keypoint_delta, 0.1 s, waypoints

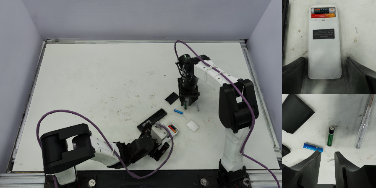R 205 902 497, 0 100 4, 100 0 0, 23. L 75 928 320, 67 48 57, 65 0 -76, 73. Camera 947, 0 86 51, 100 0 0

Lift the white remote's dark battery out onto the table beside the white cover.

R488490471488496495478501511 L501503500500501502492499507
